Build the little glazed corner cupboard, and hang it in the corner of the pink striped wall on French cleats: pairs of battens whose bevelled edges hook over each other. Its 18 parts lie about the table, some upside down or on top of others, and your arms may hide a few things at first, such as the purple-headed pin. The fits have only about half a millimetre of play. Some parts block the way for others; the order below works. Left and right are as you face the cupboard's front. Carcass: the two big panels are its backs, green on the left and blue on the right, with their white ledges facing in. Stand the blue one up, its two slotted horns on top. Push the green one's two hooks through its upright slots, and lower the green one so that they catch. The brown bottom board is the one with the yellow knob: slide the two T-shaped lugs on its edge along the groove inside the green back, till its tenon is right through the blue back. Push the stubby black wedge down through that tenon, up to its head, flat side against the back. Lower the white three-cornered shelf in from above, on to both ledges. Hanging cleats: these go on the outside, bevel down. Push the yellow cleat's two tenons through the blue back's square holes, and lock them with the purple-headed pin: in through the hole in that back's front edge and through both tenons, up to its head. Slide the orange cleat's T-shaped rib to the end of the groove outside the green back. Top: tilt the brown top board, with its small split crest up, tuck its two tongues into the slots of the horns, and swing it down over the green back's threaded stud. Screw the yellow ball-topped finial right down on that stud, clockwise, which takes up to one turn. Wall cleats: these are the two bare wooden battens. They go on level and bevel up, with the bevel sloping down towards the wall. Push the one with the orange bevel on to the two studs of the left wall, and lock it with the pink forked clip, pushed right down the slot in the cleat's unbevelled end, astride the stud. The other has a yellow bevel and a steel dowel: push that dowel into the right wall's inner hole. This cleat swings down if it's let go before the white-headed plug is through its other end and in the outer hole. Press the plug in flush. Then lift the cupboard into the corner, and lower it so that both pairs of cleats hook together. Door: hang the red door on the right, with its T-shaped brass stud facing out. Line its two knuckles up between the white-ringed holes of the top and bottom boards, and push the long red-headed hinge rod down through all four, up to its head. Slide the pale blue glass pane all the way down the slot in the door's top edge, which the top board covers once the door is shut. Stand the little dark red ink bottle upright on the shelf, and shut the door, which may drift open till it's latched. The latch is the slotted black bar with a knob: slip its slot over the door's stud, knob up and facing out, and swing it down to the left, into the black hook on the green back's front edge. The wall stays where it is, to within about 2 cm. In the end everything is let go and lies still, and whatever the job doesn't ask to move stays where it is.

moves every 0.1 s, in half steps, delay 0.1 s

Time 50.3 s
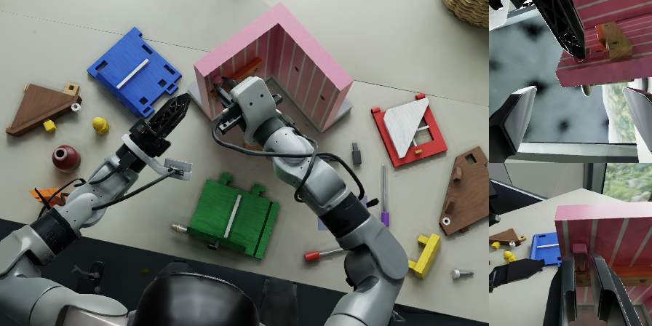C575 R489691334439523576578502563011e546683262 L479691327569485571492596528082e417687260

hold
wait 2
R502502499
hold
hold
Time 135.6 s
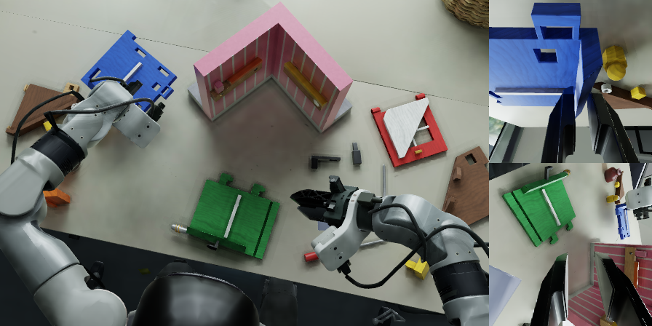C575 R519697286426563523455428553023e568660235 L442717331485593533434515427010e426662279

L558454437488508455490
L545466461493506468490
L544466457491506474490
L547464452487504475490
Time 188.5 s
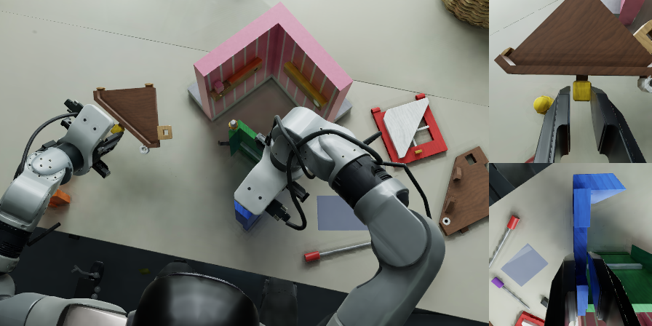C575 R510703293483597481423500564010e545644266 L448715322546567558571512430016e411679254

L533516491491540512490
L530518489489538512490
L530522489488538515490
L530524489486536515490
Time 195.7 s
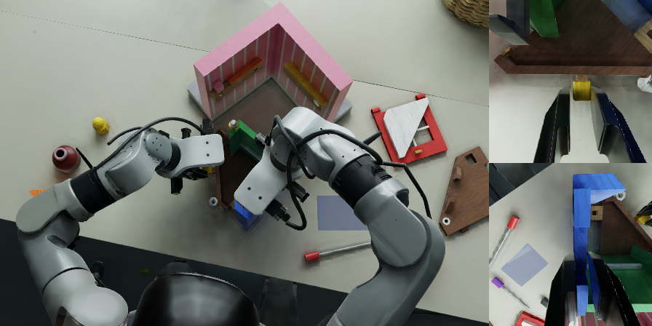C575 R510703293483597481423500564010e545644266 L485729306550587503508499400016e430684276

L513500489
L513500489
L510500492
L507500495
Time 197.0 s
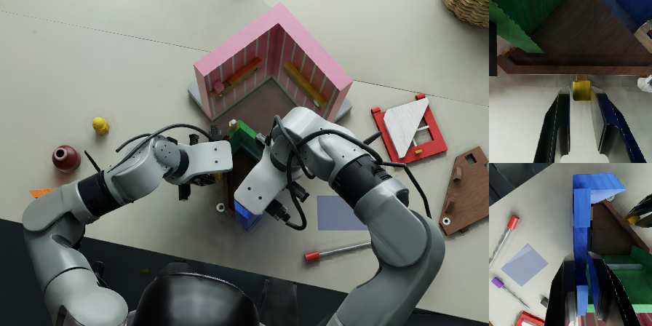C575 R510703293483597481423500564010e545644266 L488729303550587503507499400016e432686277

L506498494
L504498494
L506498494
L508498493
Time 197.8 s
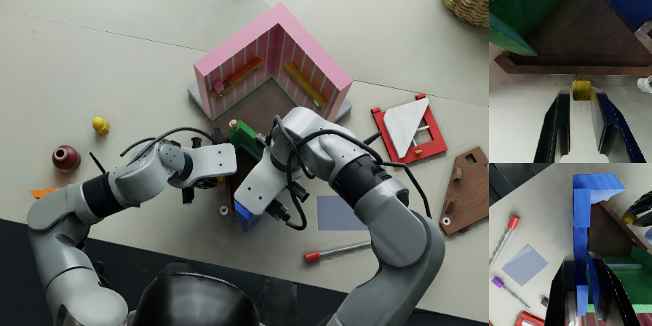C575 R510703292484597480423500564010e545644266 L489729302548588504510499400016e433686277

L510498492
L511498494
L511498494
L509498495
L509498495
L507498495
L506498498
L506498498
L506498498
L504498499
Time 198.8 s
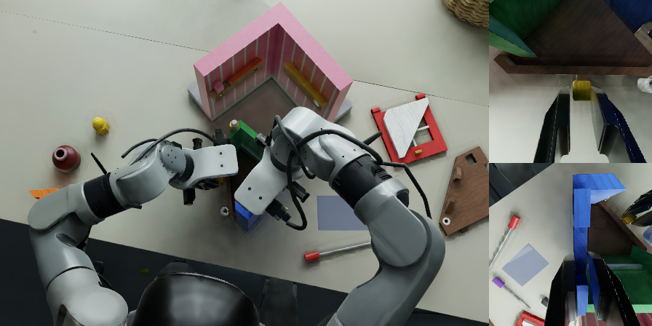C575 R510703292484597480423500564010e545644266 L491729301549587503509499400016e433686277

L497498503
L497498503
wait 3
L502498499
L505498496
L508498493
L511498490
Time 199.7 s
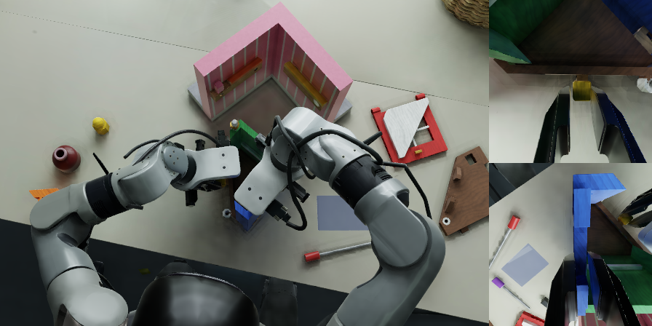C575 R510703292484597480423500564010e545644266 L491729301548587504509499400016e434687277

L515498488
L515500488
L515500488
L513500489
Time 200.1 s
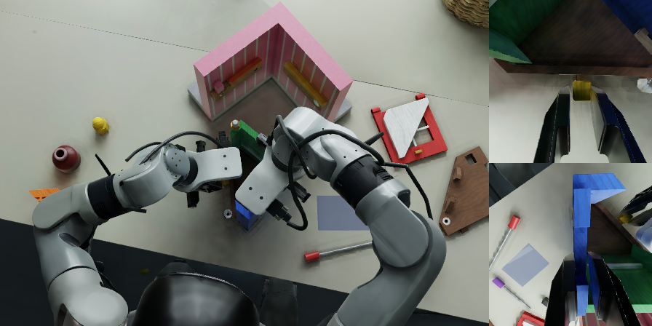C575 R510703292483597480424500565010e545644266 L491728301547588505511500401016e434687278

L511500490
L511500490
L513500489
L511500490
L511500490
L511500490
L511500490
L511500490
L511500490
L511500490
L511500490
L510500492500504500490
L506500494500502500490
L506500494
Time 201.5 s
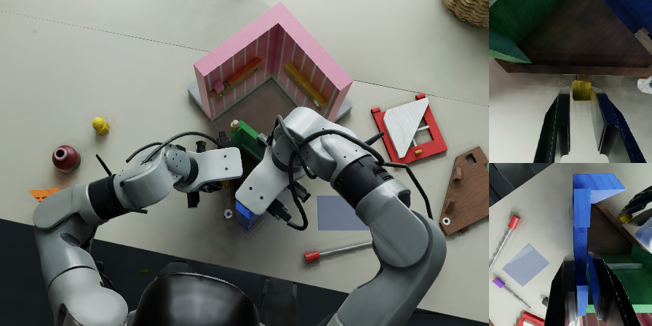C575 R511703293483597481424500565010e545644265 L491728301547588506511500401016e435687278

L508500493502504499490
L508502493
L508502493
L508500493
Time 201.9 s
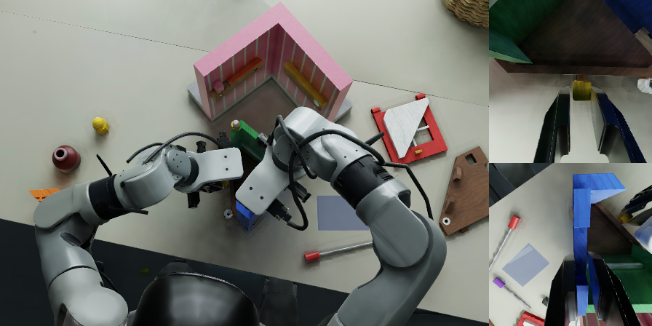C575 R511703293483597481424500565010e545644265 L491728301546588506511501401016e435687278

L506500494
L506500494
L506500494
L506502494
L506500494
L506500494
L506500494
L506500494
L506500494
L506500494
L503502497497500499490
L502500499
L504500499
L506502498
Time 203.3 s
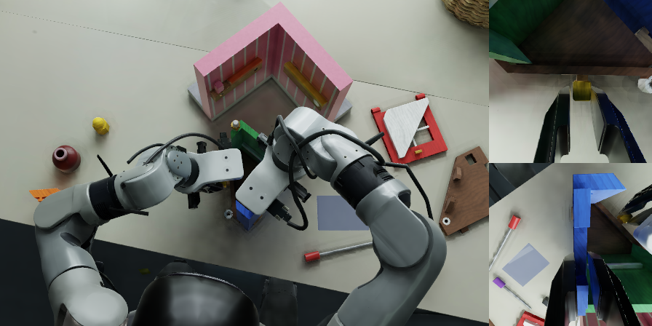C575 R511703293483597481424500565010e545644265 L491728301546588506511502401016e435687278

L505502496
L505502496
L502502495
L504500492
L504500494
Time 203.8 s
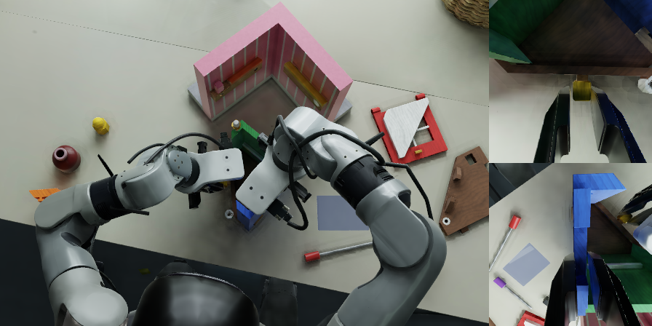C575 R511703293484597480424500565010e545644265 L491728301546588506511502401016e435687278

L504500494
L504500494
L504500494
L504500494
L504500494
L504500494
L505500496
L504500494
L504500494
L504500494
L504500494
L504500494
L504500494
L504500494
L504500494
L504500494
L500502500499500498490
L495502504501500497490
L495502504
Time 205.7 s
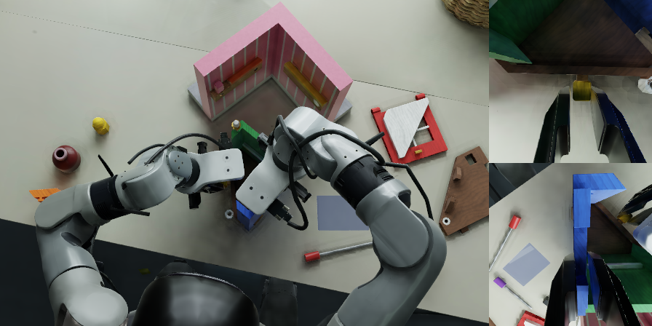C575 R511703293484597480424500565010e545644265 L491728301547588507511502401016e435687278

L499502503503500497490
L497504503
L499502503
L500502500503498497490
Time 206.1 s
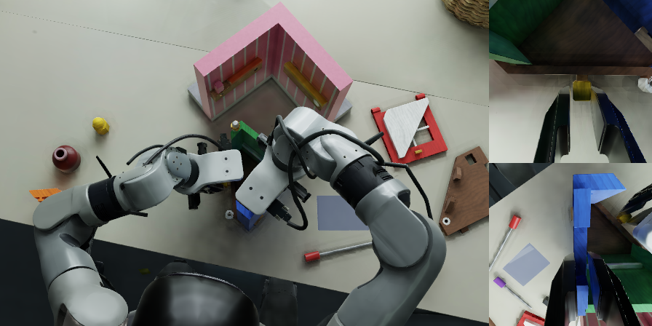C575 R511703292484597480424500565010e545644266 L491729300548588507510502401016e434688277

L500502500
L502502499
L502502499
L501502497501498502490
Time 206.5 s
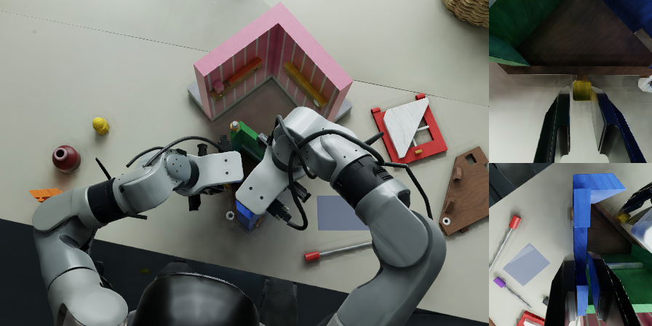C575 R511703292484597480424500565010e545644266 L492729300549587508510503401016e434688277

L503502497
L503502497
L504500499
L504500499
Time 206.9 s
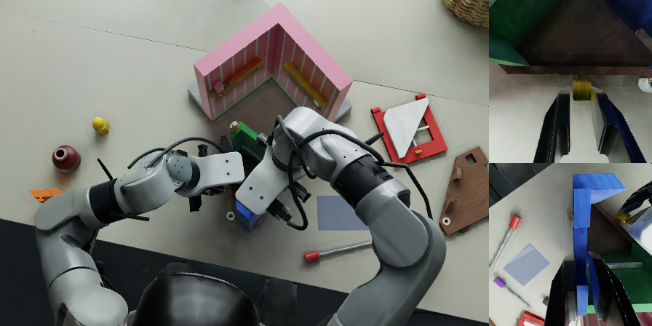C575 R511703292484597480424500565010e545644266 L492729300547588508511504401016e435688277

L504500499
L504502499
L504500499
hold
hold
L504502499
L504502499
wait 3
L504500499
L498502501
L495502504
L495504504
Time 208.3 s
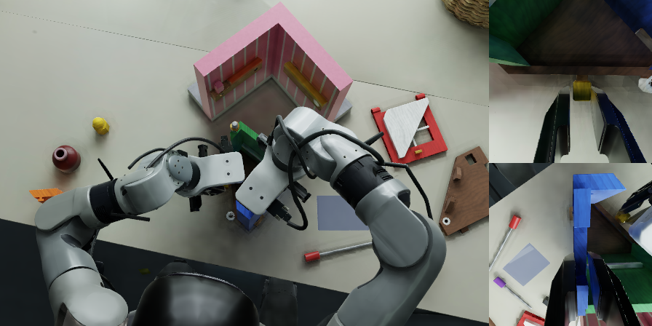C575 R511703292484597480424500565010e545644266 L492729300547588508511504401016e435688277

L497506503
L496506501
L496506501
L497506499
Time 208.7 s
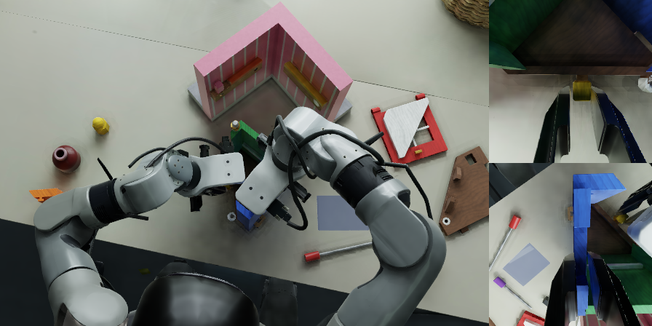C575 R511703292484597480424500565010e545644266 L493729300549587507509503400016e434688277

L499506498
L499506496
L501506496
L502504493
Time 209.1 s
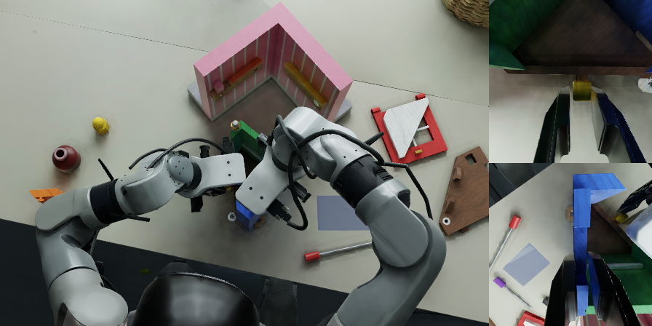C575 R511703292484597480424500565010e545644266 L493729300548587508510504401016e435688277

L504504492
L504504492
L504504494
L504504494
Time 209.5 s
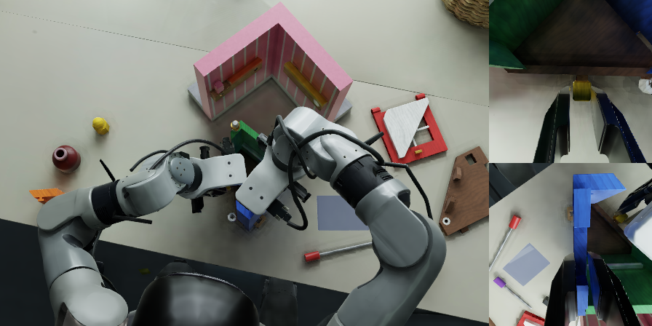C575 R511703292484597480424500565010e545644266 L493729299547588509511504401016e435689277

L504504494
L504504494
L504504494
L502504495
L504504494
L504504494
L502504495
L504504494
L504504494
L504504494
L502502495
L503500497500500500490
L504500494
L506500492500496500490
L506502494499500498490
L508502493499504498490
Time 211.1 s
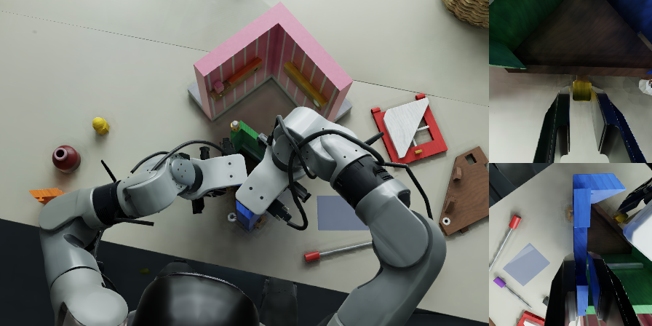C575 R511703292484597480424500565010e545644266 L493729299546588511513505401016e436689277

L508502493497504499490
L509500490497500499490
L509500490
R496500501 L507502491499504498490
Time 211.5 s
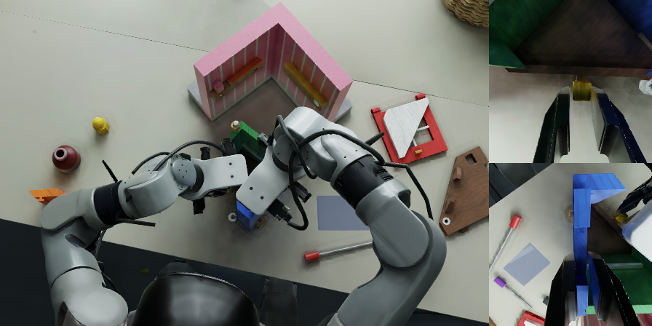C575 R511703292484597480424501565010e545644265 L493729299546588511513506401016e436689277

R496500501 L507502491497504497490e495492504
R496500499 L507502491e497492503
R496500499 L507502491
R496500499 L507500491
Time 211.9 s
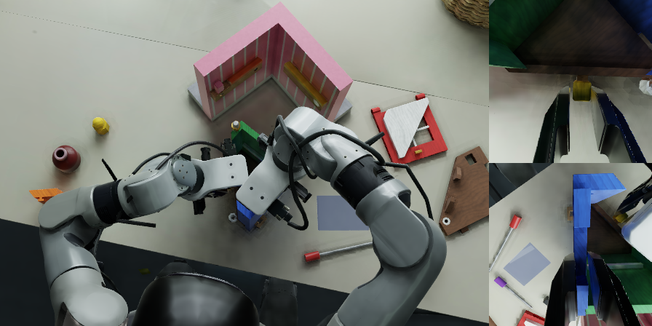C575 R511703292484597480424501565010e545644265 L493729299546588511513506401016e436688278

R496500501 L507500491
R496500499 L507500491
R496500499 L507500491
R496500499 L507500491
R496500501 L507500491
R496500501 L507500491
R496500501 L507500491
R496500499 L507500491
R496500499 L507500491
R496500499 L507500491
R496500501 L507500491
R496500501 L504500494499504498490
R496500501 L502500495
R496500499 L504500494500506500490
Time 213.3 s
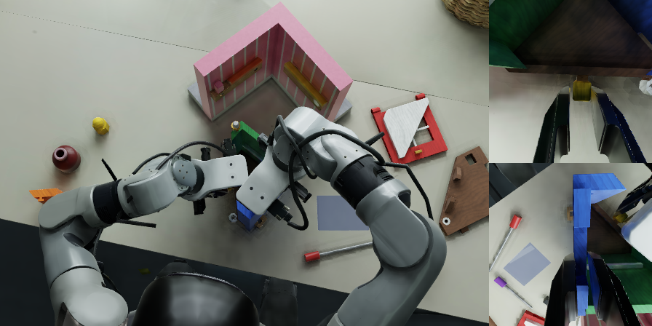C575 R511703292484597480424501565010e545644265 L493729299546588511513506401016e436688278

R496500499 L504500494500508500490
R496500499 L506500494500510500490
R494500502 L508502493497510499490
R494500502 L507502491497508499490
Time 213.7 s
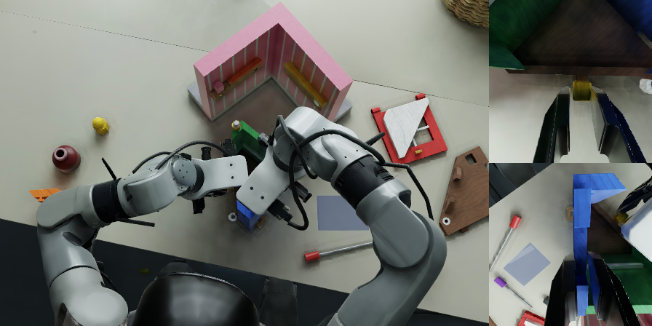C575 R511703292484597480424501565010e545644265 L493729300546588511510507401016e435687278

R496500499 L509502490497508499490
R496500499 L509502490
R494500500 L509502488497504499490
R494500500 L509502488
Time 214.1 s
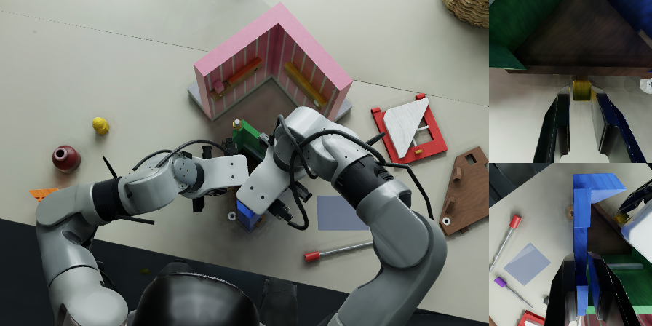C575 R511703293484597480424501565010e545644265 L493729300546588511509507401016e435686278

R494500500 L509502488
R494500500 L509502488
R493500498 L509502488e499496503
R493500498 L509502488
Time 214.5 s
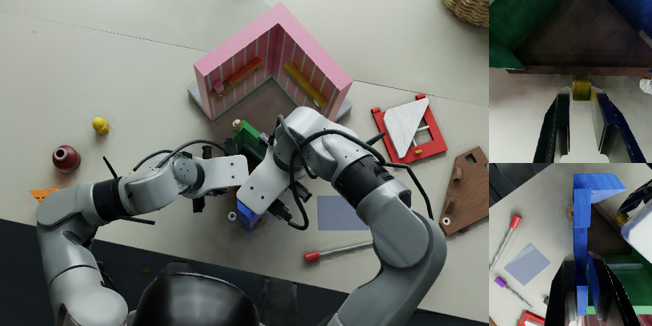C575 R511703293484597480424501565010e545644265 L493729300545588511509507401016e435686279

R494500500 L509502488497504497490
R494500502 L509502488497504497490
R494500500 L509502488497504497490
R494500500 L509502488497504497490
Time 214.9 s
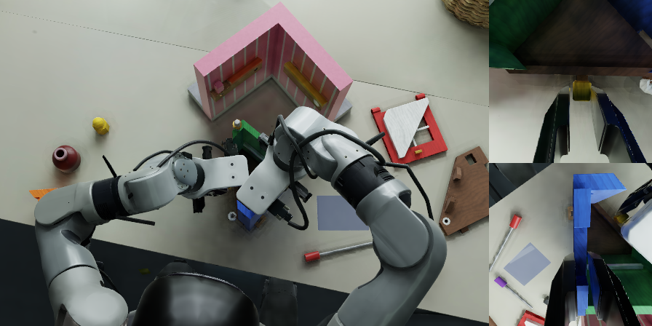C575 R511703293484597480424501565010e545644265 L493729300545588511509508401016e435686279

R494500500 L509502488497504497490
R494500500 L509502488497504497490
R494500500 L509502488497504497490
R494500500 L509502488497504497490
R494500500 L502502495495502498490
R494500500 L498502501496500499490
R494500500 L496502501
R494500500 L495502504494498500490
R495500498 L493502505491498499490
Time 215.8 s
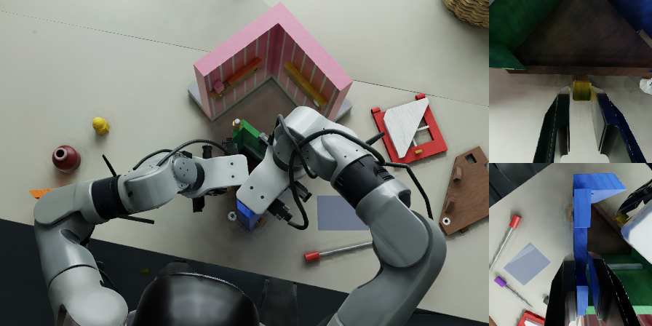C575 R511703293484597480424501565010e545644266 L493729300546588510509507401016e435685279

R495500498 L495502504491498499490
R496500499 L496502501491500499490
R496500499 L497504499494498500490
R496500499 L501504496
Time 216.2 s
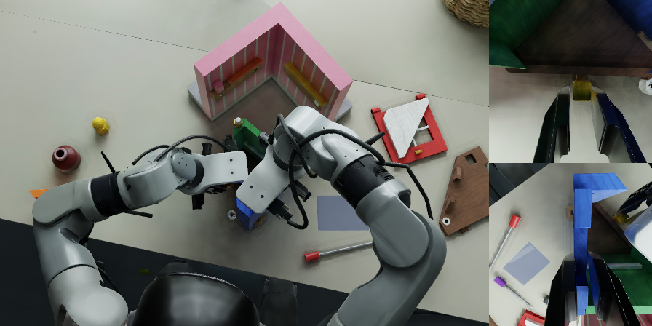C575 R511703293484597481424500565010e545644266 L493728300547588507508504400016e435685279

R495500498 L500504494
R495500498 L502504493
R496500499 L504504492
R496500499 L505504490
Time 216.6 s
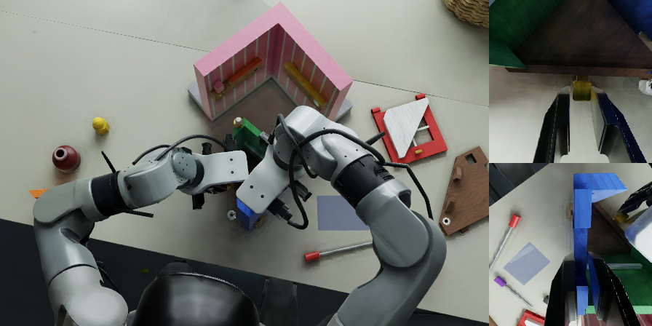C575 R511703293484597481424500566010e545644265 L493728300546588507509504400016e435685279

R495500498 L505504490498500501490
R493500498 L505504490
R493500498 L505504490
R493500498 L505504490
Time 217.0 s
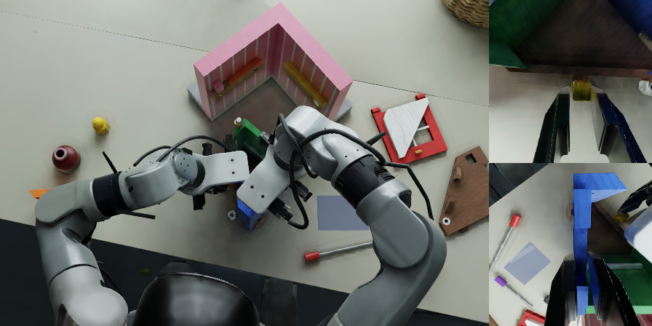C575 R511703293484597481425501566010e545644265 L493728300545589508510504401016e436685279

R493500498 L505504490
R493500498 L505504490
R493500498 L505504490
R493500498 L505504490
R493500498 L505504490
R493500498 L505504490
R493500498 L505504490
R493500498 L505504490
R493500498 L505504490
R493500498 L505504490
R493500498 L505504490
R493500498 L502502495497500499516
R493500498 L498500501500500500516
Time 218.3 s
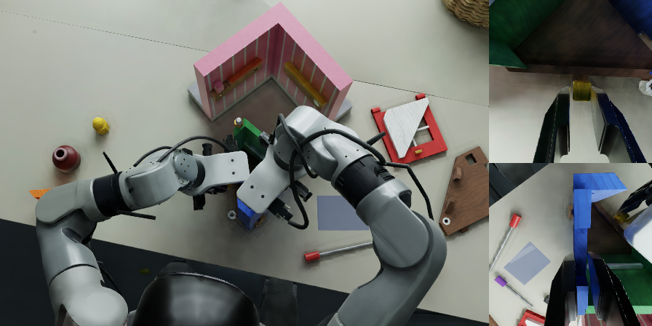C575 R511703293484597481425501566010e545644265 L493728300545589509510504401017e436685280

R493500498 L498500501500500500513
R496500499 L493502505
R496500501 L487508507499494504500
R496500501 L486508507500494494500
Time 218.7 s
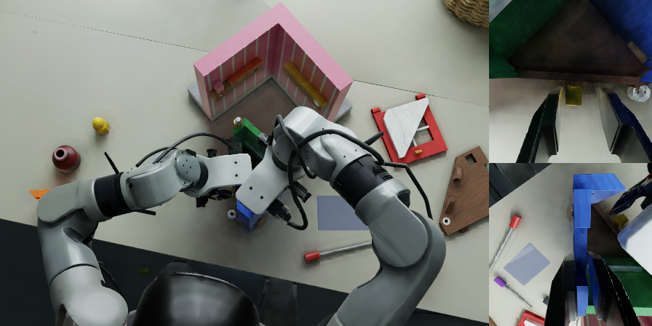C575 R511703293484597480424501565010e545644266 L495727299548588507507504400030e436685279

L487506507500496483500
L493502505501498472500
L499496504502500470500
L501496504501500468500
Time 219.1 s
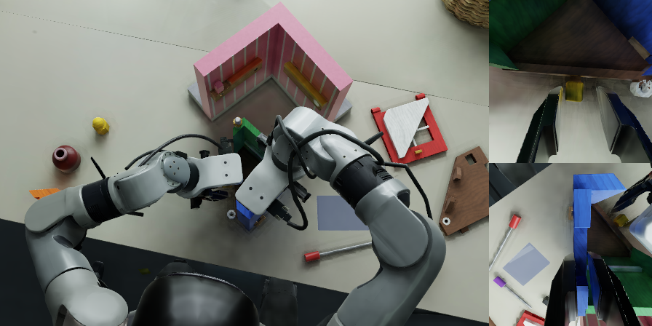C575 R511703292484597480424501564010e545644266 L494728299558581507509502400030e430687275

L499496504501500468500
L499496504501500468500
L498496505502500470500
L496498506502500470500
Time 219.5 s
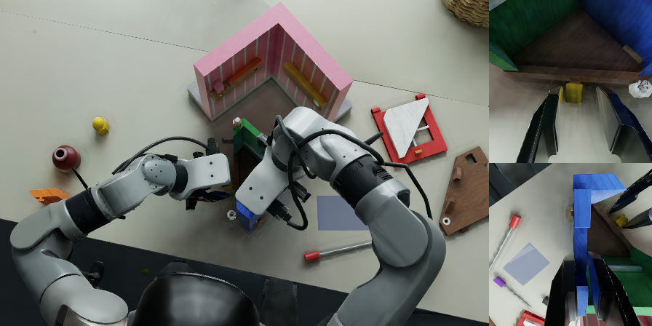C575 R511703292484597480424501564010e545644266 L495728299572569506509500400030e426689270

L494498508502498470500
L493498509503498471500
L493498509503498471500
L492500507502498482500
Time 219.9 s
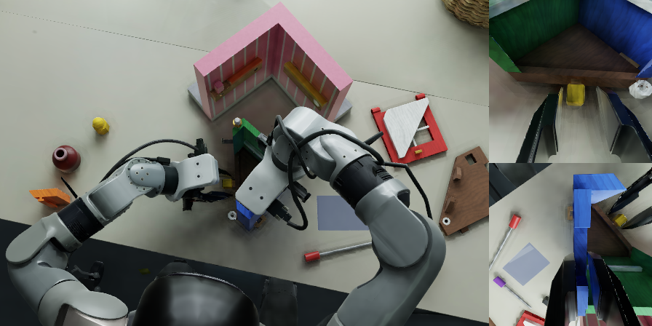C575 R511703292484597480424501564010e545644266 L495727299584555506508498400030e424692265

L491502505501498491500
L492504503
L492508501
L492508501
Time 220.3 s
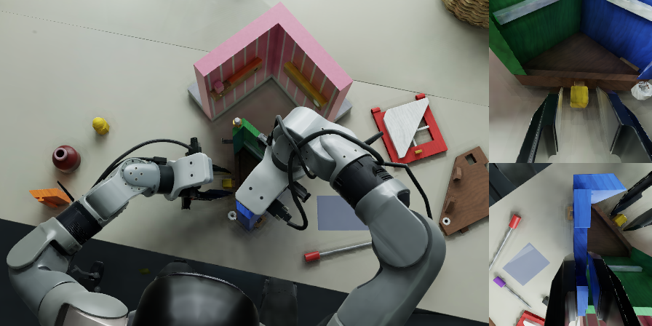C575 R511703292484597480424501564010e545644266 L495726300587548507508499400030e424693263

L491508499
L494506500
L496504499
hold
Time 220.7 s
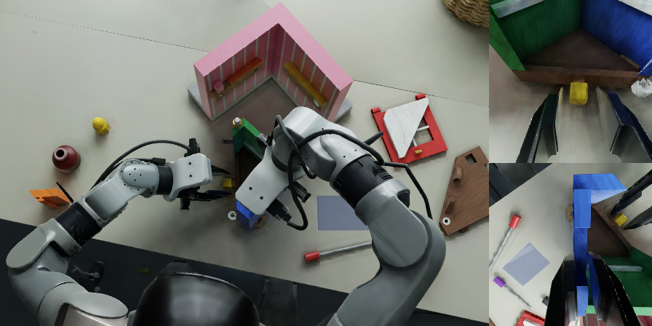C575 R511703292484597480423501564010e545644266 L494727300587549507509498400030e424694263

hold
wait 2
L494498502500506500500
L489496504502510499500
L489496504502508499500
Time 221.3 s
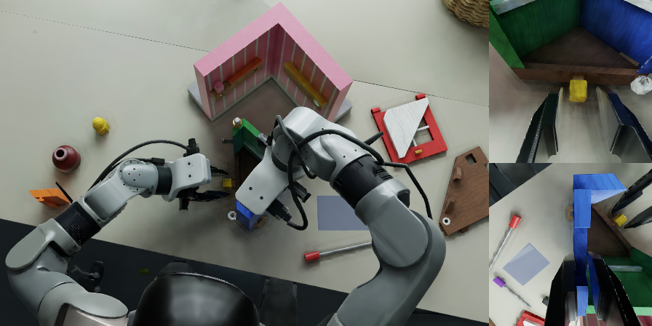C575 R511703292484597480423501564010e545644266 L493727300587549505507498400030e424693263

L499500503
L508502504502504499500
L514504504
L515508501
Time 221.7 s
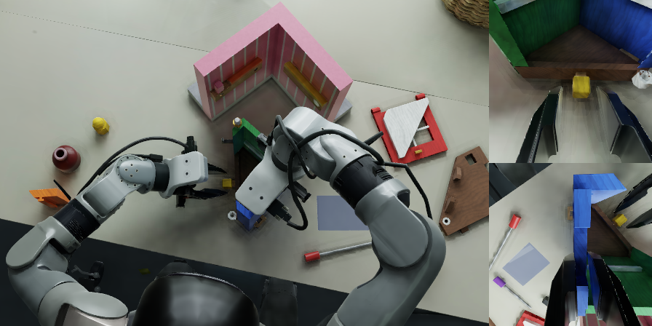C575 R511703292484597480423501564010e545644266 L493727300587549504505499400030e424693264

L512508498
L508504499
L504500499
L504500499
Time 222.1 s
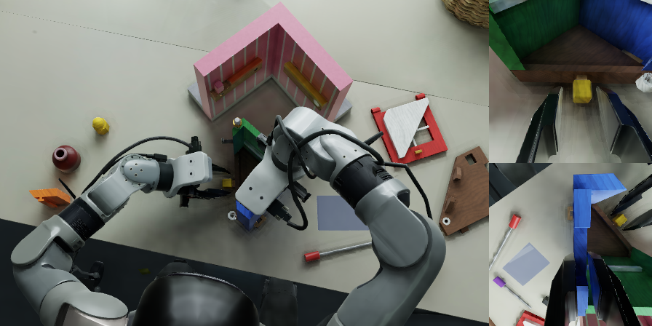C575 R511703292484597480423501564010e545644266 L494728300587549503504499400030e425694264

L504500499
L504500499
hold
L503500501500500500469
L503500501500500500469
L502500499500500500482
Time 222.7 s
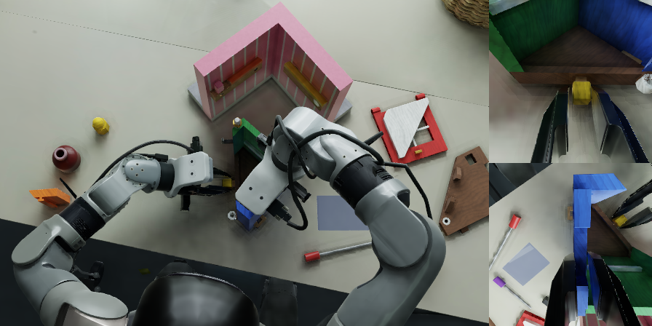C575 R511703292484597480423500564010e545644266 L495728300587549502503499400016e426694264

L502500499500500500484
L502500499500500500484
L502500499500500500484
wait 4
L499500498500498500490
L499500498498496501490
L501500496497494499490
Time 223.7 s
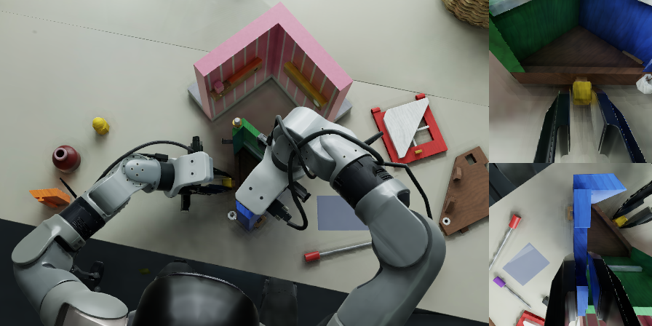C575 R511703292484597480423500564010e545644266 L495728300587550503504499400016e425694264

L500502494497492499490
L500502494500492500490
L501502496
hold
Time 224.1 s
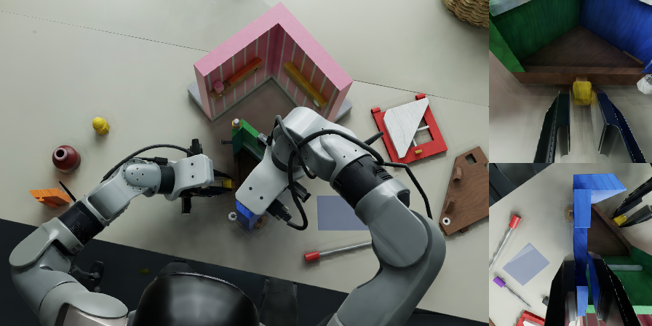C575 R511703292484597480423500564010e545644266 L495728300586550506507500400016e425694263

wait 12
L501502496
L501502496497496499490
L500502494497494499490
L502502493497494499490
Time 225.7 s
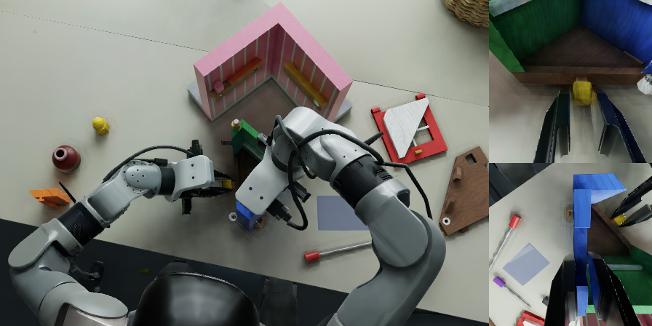C575 R511703292484597480423500564010e545644266 L495728300586550507508501400016e424694263

L502502493
L501502496
L501500496
L501502496
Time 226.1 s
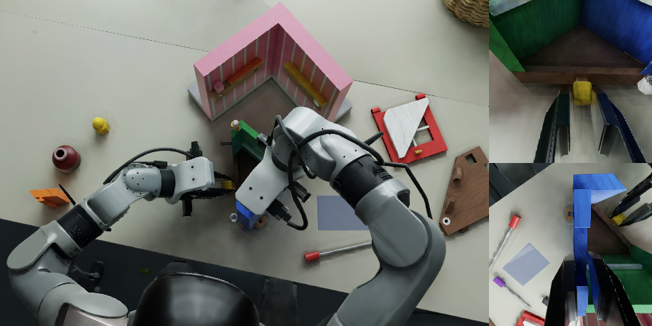C575 R511703292484597480423500564010e545645266 L495728299586550509510501401016e424694262

L501502496
L501502496
L501502496
L501502496
L501502496
hold
L501500496
hold
L501502496
R498500501498500501536 L501502496
R498500501498500501536
R504498501499500498527
R511494507501504497508
